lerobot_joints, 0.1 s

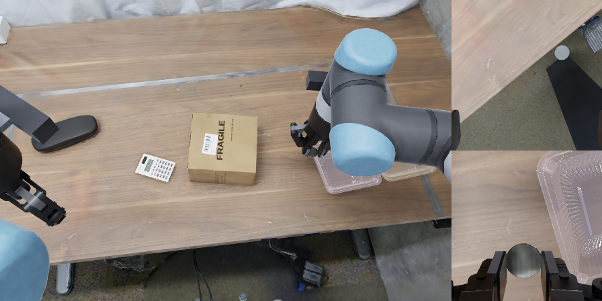R joints -195 -92 124 -122 -90 -4, 439 -228 136, 0 1 -100, -19 -98 -1, 22. L joints -203 -117 116 -89 -90 17, 326 255 302, -2 0 -100, -65 -76 1, 85. Camera 135 8 772, 45 -7 -89, -12 -99 1
{"right_j1.pos": -195.0, "right_j2.pos": -91.7, "right_j3.pos": 123.9, "right_j4.pos": -122.0, "right_j5.pos": -89.8, "right_j6.pos": -3.8, "right_grip.pos": 26, "left_j1.pos": -203.4, "left_j2.pos": -116.7, "left_j3.pos": 116.2, "left_j4.pos": -88.6, "left_j5.pos": -90.1, "left_j6.pos": 16.7, "left_grip.pos": 100}

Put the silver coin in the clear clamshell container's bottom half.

{"right_j1.pos": -205.7, "right_j2.pos": -88.7, "right_j3.pos": 126.4, "right_j4.pos": -127.7, "right_j5.pos": -89.8, "right_j6.pos": -14.4, "right_grip.pos": 0, "left_j1.pos": -203.4, "left_j2.pos": -116.7, "left_j3.pos": 116.2, "left_j4.pos": -88.6, "left_j5.pos": -90.1, "left_j6.pos": 16.7, "left_grip.pos": 100}
